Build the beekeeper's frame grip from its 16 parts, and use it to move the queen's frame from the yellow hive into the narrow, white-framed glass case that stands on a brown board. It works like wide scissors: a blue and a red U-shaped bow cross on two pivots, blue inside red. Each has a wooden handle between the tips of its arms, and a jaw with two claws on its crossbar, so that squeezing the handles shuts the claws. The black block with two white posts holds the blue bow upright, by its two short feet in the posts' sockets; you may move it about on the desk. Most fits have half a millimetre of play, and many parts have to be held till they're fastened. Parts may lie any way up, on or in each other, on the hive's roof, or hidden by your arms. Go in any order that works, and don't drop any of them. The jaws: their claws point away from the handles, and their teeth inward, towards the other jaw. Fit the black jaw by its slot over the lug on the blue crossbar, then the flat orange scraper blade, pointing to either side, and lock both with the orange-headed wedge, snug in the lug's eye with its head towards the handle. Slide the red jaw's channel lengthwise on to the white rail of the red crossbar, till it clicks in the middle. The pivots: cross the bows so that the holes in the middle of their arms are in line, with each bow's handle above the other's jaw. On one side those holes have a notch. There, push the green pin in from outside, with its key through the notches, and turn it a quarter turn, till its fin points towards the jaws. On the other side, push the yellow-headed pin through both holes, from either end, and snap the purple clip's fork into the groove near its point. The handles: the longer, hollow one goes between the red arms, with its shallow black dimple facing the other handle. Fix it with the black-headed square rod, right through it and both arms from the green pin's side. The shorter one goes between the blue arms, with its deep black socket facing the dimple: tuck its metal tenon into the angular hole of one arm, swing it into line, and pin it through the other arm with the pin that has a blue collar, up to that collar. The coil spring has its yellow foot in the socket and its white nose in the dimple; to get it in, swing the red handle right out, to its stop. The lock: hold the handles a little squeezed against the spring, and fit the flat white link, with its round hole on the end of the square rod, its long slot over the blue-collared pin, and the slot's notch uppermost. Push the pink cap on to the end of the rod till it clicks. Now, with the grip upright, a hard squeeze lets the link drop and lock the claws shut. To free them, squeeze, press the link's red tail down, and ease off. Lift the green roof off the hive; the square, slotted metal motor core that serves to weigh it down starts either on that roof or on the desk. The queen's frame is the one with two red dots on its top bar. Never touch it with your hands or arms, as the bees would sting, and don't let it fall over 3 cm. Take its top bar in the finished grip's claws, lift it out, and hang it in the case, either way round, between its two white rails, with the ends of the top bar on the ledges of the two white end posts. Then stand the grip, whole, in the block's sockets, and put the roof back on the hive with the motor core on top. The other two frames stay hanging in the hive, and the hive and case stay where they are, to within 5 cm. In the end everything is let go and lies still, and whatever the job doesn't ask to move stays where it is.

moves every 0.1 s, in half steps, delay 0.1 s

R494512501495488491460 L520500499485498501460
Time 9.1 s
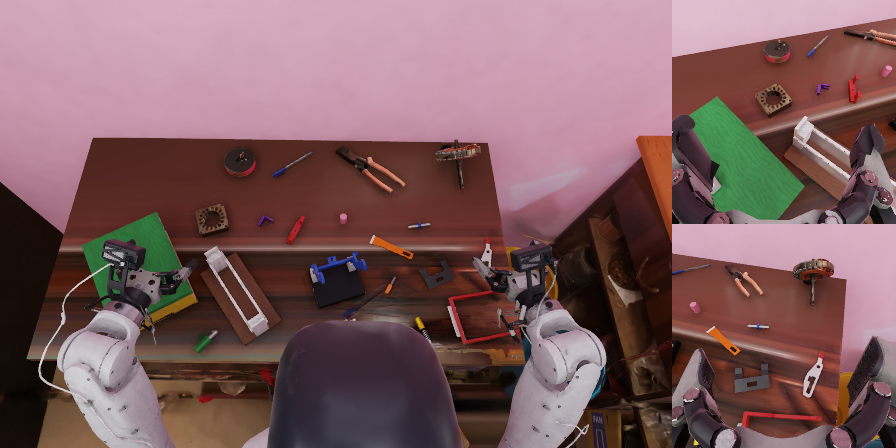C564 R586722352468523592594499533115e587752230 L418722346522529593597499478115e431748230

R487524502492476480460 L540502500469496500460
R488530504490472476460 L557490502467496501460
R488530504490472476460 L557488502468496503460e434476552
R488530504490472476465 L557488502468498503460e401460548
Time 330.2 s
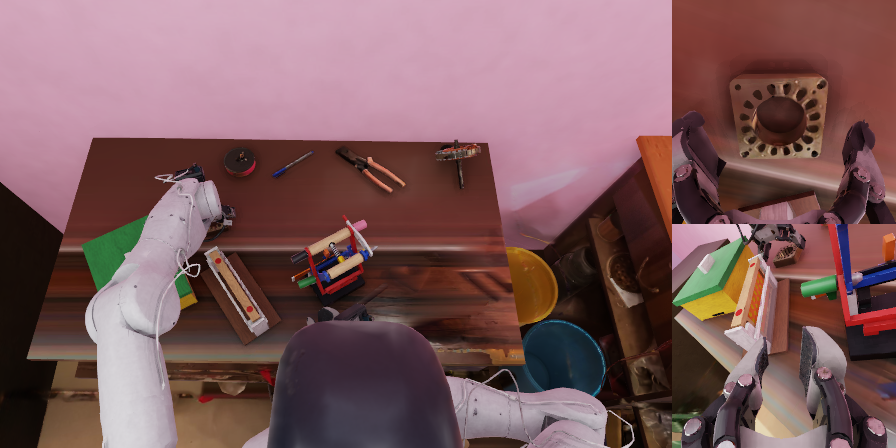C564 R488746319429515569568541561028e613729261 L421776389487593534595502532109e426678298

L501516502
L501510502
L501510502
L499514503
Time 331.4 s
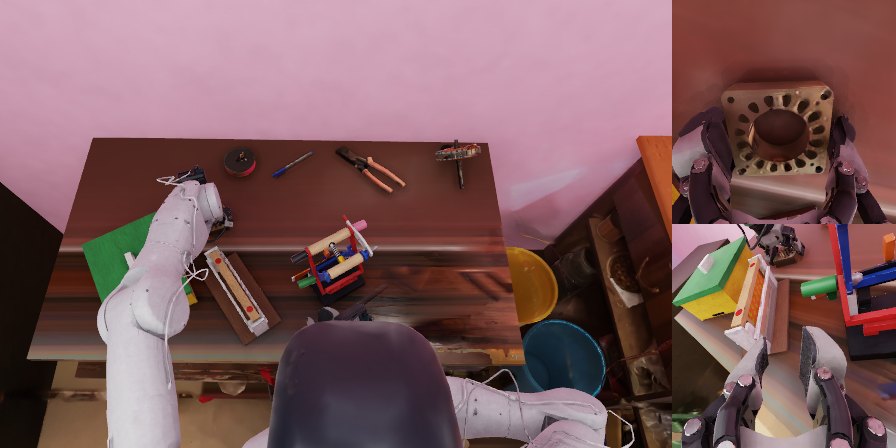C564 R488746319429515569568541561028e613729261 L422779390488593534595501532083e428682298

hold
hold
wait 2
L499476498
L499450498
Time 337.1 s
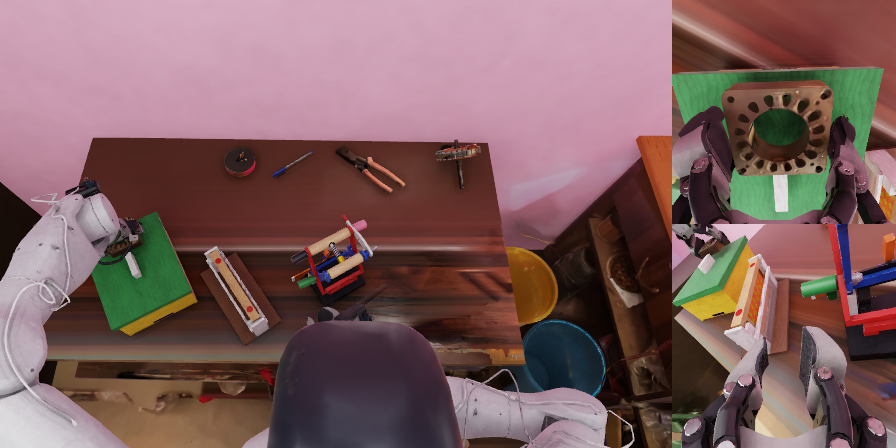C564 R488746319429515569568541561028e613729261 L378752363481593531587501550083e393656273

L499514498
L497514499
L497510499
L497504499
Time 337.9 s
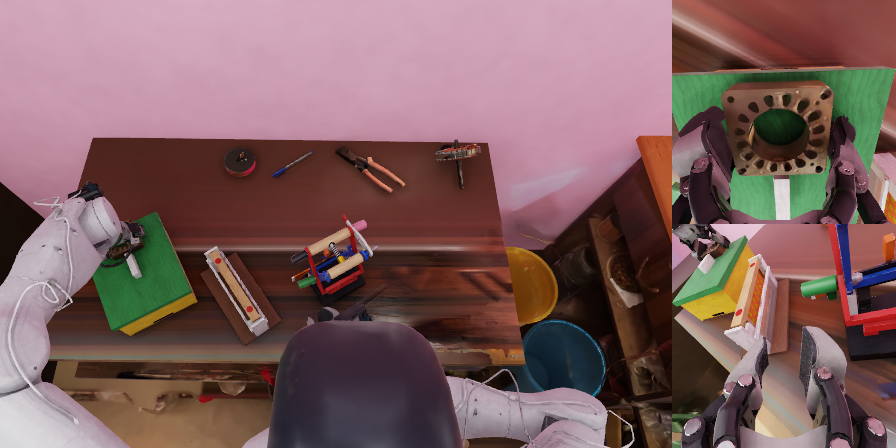C564 R488746319429515569568541561028e613729261 L377754363482593531587501549091e393657273

L499502498498500501517
L500504496
L500506496
L499508494
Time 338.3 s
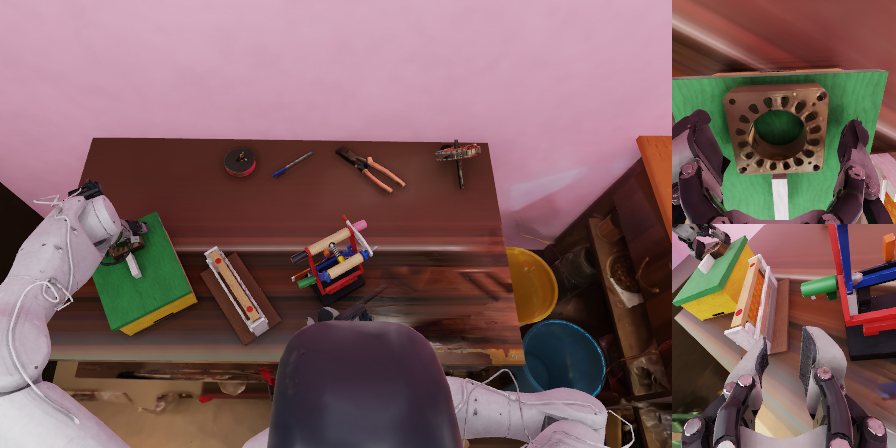C564 R488746319429515569568541561028e613729261 L377753364481593532587501549101e393656273

L501508493
L505484484
L510460475
L511444474
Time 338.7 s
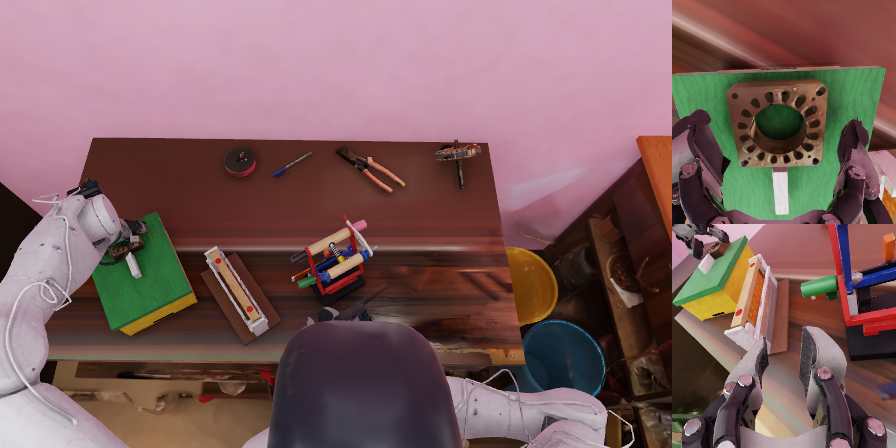C564 R488746319429515569568541561028e613729261 L378749363481593531587501549101e393654271

L511444474
L509442482
L505440488
L501466493e492494484
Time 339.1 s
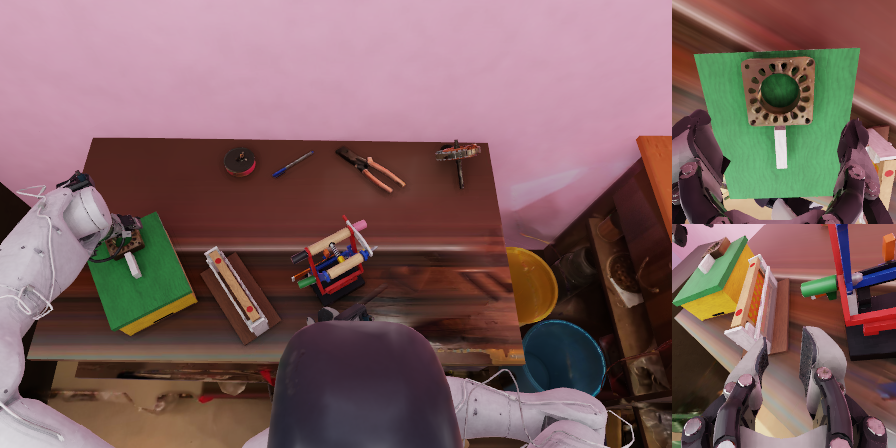C564 R488746319429515569568541561028e613729261 L380736360481593531587501549101e391649266

L501494493e491504491
L502512490
L502512490
L502512490
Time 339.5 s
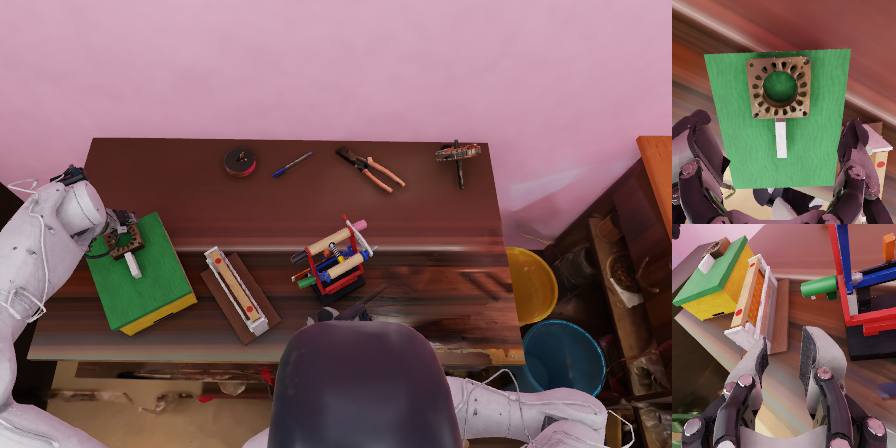C564 R488746319429515569568541561028e613729261 L379733360481593532587501549101e391648264

L502512490
L501512493
L501510493
L501510493
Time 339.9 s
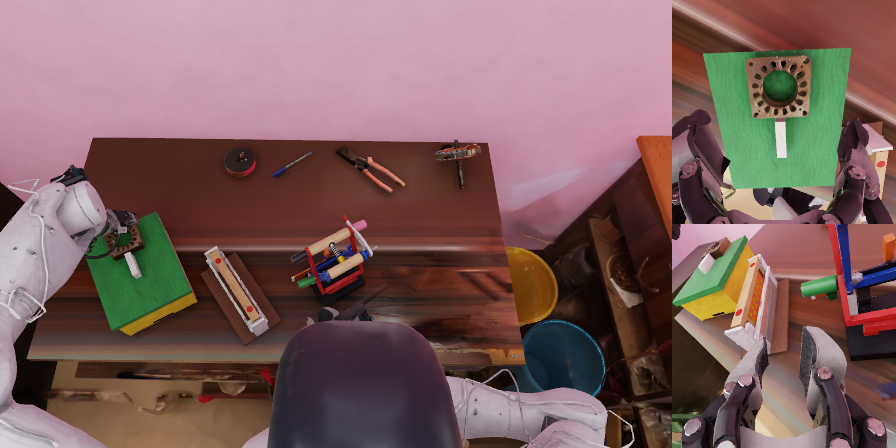C564 R488746319429515569568541561028e613729261 L380734360481593532587501549101e391648264

L501508493
L501508493
L501510493
L501510493
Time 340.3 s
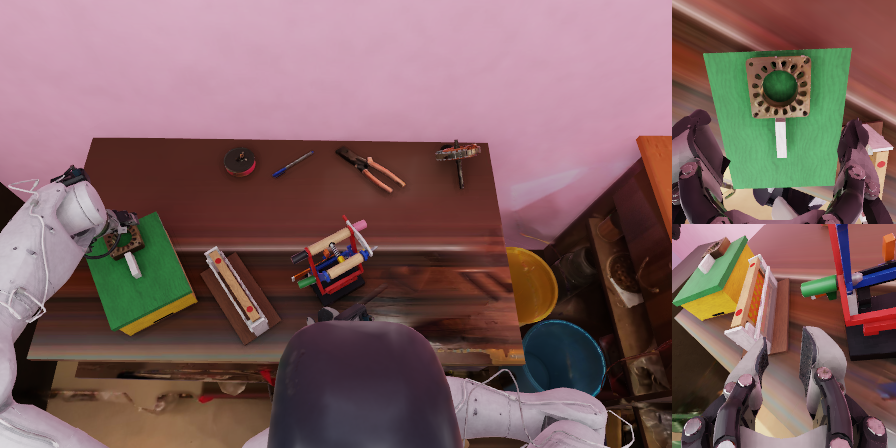C564 R488746319429515569568541561028e613729261 L380734360481593532587501549101e391648264

L501508493
L501508493
L501510493
L501510493
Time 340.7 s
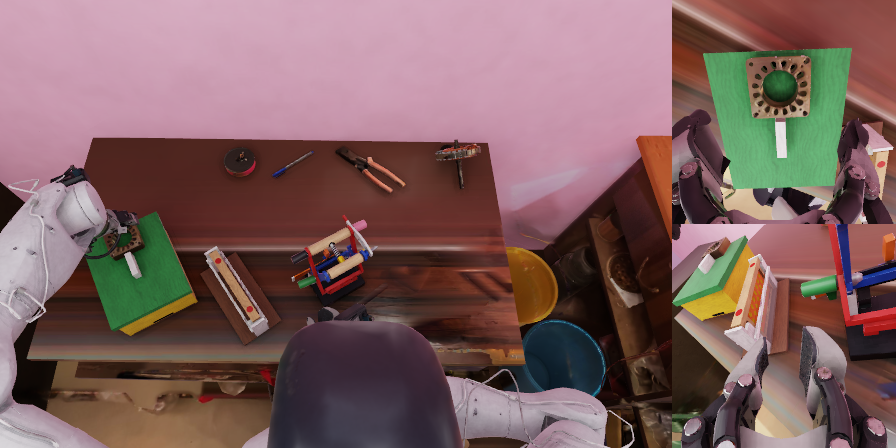C564 R488746319429515569568541561028e613729261 L380734360481593532587501549101e391648264

L501508493
L501508493
L501510493
L501510493
L501508493
L501508493
L501510493
L501510493
L501508493
done
